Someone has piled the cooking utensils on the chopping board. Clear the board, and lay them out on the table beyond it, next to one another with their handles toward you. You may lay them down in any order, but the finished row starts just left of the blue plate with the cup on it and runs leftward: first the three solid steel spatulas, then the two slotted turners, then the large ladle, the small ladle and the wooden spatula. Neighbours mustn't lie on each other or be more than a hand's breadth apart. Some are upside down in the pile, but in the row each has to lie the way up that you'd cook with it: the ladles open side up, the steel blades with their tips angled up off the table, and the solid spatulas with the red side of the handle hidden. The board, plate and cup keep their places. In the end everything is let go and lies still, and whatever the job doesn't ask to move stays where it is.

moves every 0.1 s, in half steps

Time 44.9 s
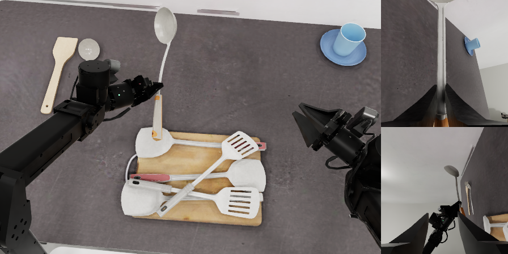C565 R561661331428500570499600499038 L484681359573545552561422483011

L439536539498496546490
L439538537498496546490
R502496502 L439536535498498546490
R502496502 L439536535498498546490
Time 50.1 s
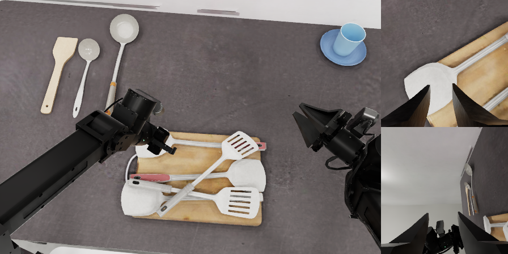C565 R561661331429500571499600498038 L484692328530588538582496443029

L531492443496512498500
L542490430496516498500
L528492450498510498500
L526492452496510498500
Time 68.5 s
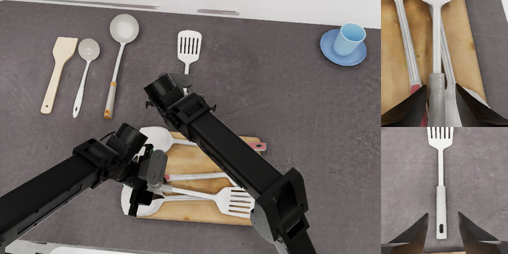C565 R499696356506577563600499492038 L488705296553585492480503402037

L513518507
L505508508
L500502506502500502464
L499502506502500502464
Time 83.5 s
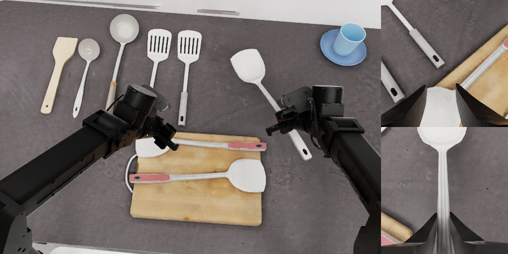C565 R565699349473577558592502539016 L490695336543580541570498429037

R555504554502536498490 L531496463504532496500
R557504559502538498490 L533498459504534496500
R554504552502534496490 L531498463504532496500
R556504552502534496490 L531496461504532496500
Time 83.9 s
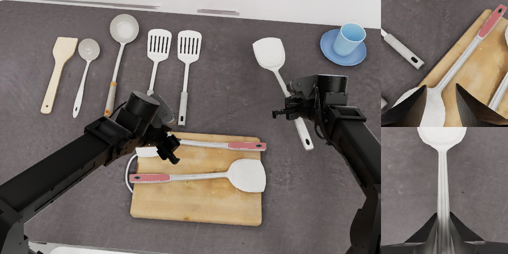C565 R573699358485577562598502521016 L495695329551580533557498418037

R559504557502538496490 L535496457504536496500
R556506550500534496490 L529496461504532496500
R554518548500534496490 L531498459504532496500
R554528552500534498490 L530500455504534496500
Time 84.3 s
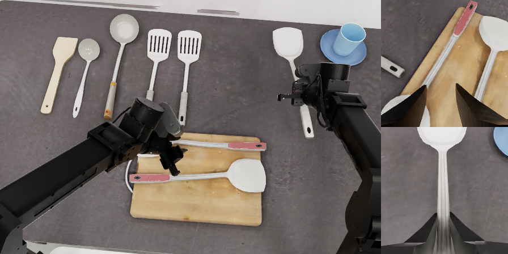C565 R581700367496577563600502503016 L500695322557578525540499409037

R550528546500530496490 L529498459502532496500
R535544535500520496490 L532498453502536496500
R520562528502512496490 L536498445504542496500
R512564521502508496490 L541500438504546496496
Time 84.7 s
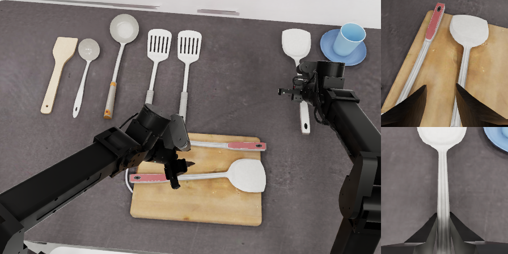C565 R586710373502578562600503494016 L505695313562577513519501402037

R512550519502506496490 L543500436502548496500
R511520517504506496490 L527502460500532496500
R511504513505504494490 L513498483500516496500
R509500507503504494519 L504496496500506496500
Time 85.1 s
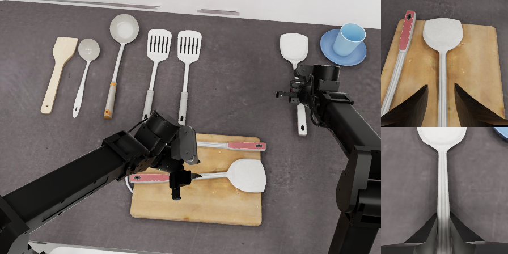C565 R586714374502578562600503494017 L509696307564577503503501400034

R511500507503504494519 L504496498
R508502505502504496516 L504496498
R510504503502504496500 L504496498
R506506501 L504498498
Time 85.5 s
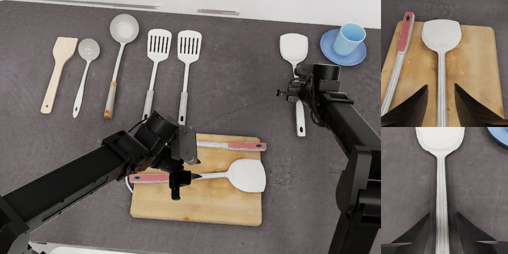C565 R586713375503577564600502493034 L509696306565576502502501400034

R504508500
R502506498
R499488492
R499470486
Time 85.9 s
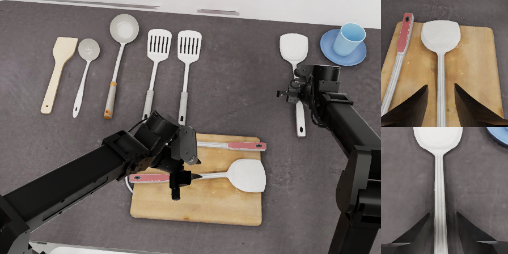C565 R587713374504577563600501492034 L510696306565576502502501400034

R498444480
R498432478
R498444480
R498460478
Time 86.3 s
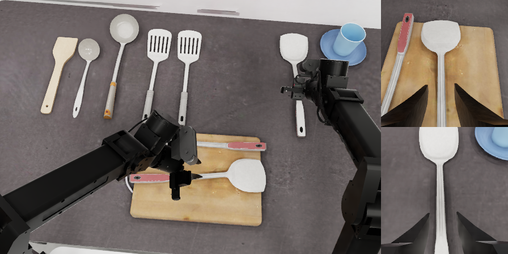C565 R587702371504577564600501492034 L510696306565576502502501400034

R498468478
R499468482
R499472486
R499478486
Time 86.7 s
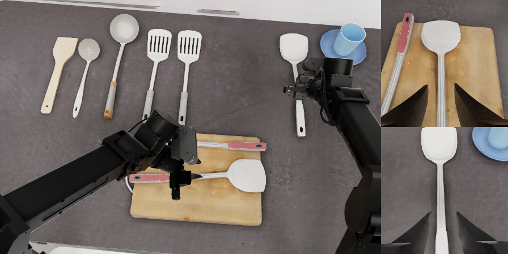C565 R586698369504577564600501492034 L510695306565576502502501400034

R499480488
R499480490
R499480490
R499480490
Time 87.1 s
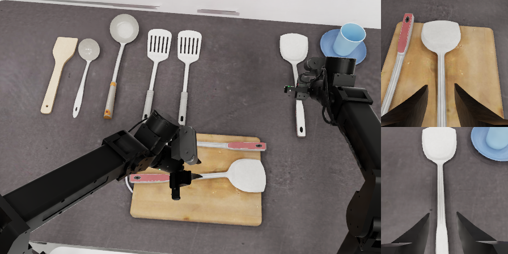C565 R586695367504577564600501492034 L510695306565576502502501400034

R499484492
R500490494
R500494496
R500494496
R500494498
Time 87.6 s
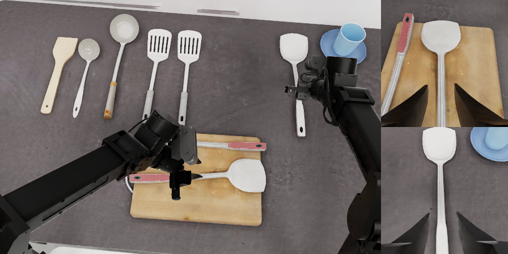C565 R586694366504577564600501492034 L510695306565576502502501400034

R500494498
hold
hold
hold
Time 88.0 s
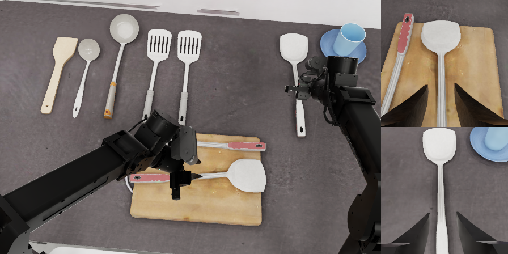C565 R586693366504577564600501492034 L510695306565576502502501400034

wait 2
L512514501
L524528502
L538544503
L547550504502498500500
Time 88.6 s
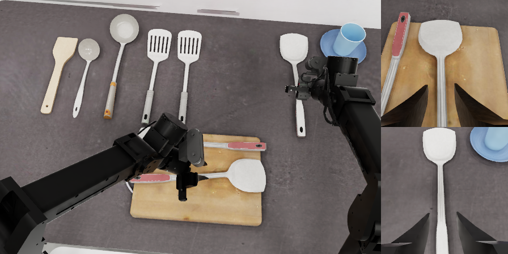C565 R586693366504577564600501492034 L515701306566575501501501400034

L543548507
L537540507
L529532508
L527526506
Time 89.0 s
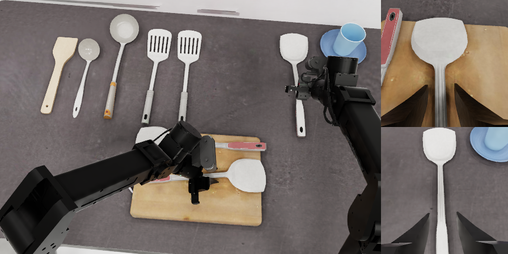C565 R586693366504577564600501492034 L522709307566575501500501400034

L514514505
L506506503
L500502502500496500466
L500502502500496500466
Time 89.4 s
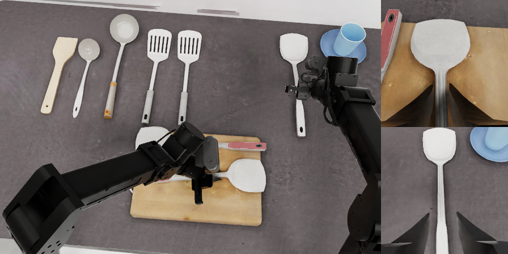C565 R586693366504577564600501492034 L523710307566575502501501400017

L498504502500498502480
L498504500500498502487
L498504500500498502487
L498504500500498502487
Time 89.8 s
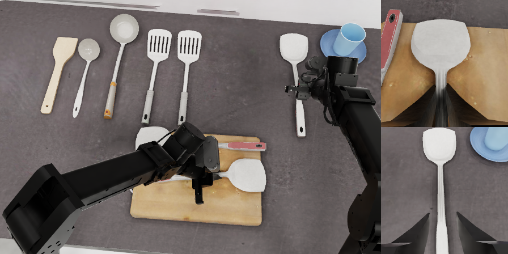C565 R586693366504577564600501492034 L523710307566575502502502400014

L498480500
L498456500
L498430502498498498490
L502412506497498492490
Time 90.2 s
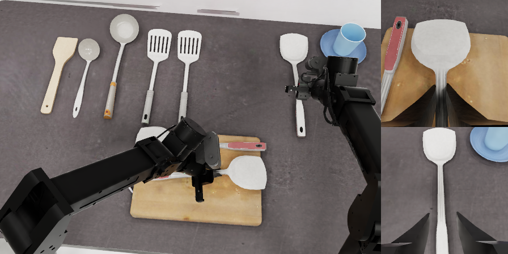C565 R586693366504577564600501492034 L523705307565576503503501400014

L502424504495496492490
L503448514487488485490
L506464524478480478490
L509464535476476472490
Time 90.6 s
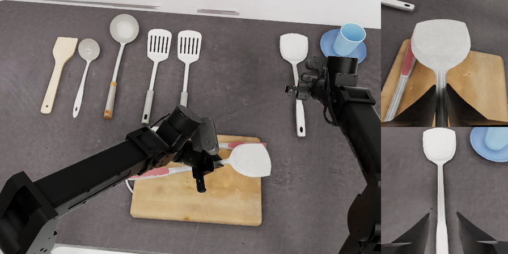C565 R586693366504577564600501492034 L523694311571570504512492401014

L511466535475474468490
L511468531475474468490
L511466533473474468490
L513462537473476468490
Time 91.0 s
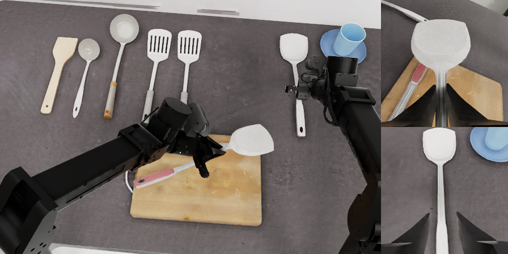C565 R586693366504577564600501492034 L524690318581558507527474407014

L513464537473478468490
L511466537473480468490
L511464537471482466490
L509460539469484464490
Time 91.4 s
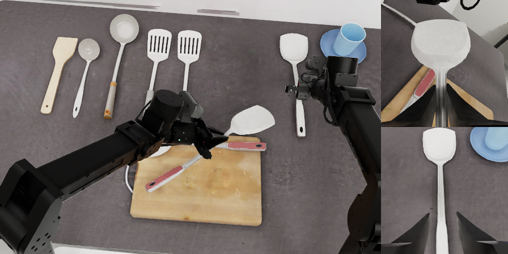C565 R586693366504577564600501492034 L526686324588546511533456416014

L509460539469484466490
R489498493502502506500 L509460539469488466490
R477494486505502514500 L511458539469490464490
R458486477510502525500 L509454541469492464490
